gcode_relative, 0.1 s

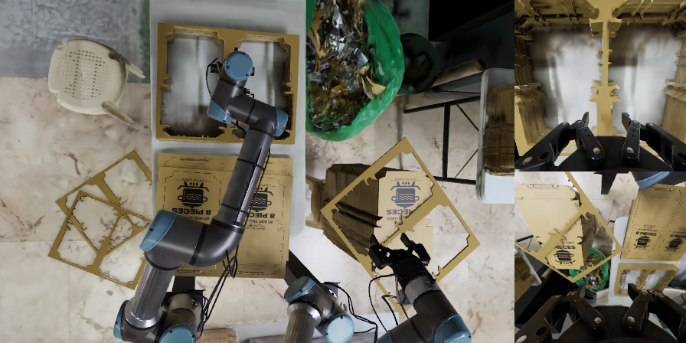R 374 -318 1181, 50 1 -87, -1 100 1, 88. L 890 93 851, 18 0 -98, 3 100 0, 70. Camera 604 196 2089, -5 -16 -99, 0 -99 16

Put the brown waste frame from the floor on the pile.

T2 G91 G1 X-0.5 Y9.8 Z0.8 A0.0 B0.2 C1.0 S70.4
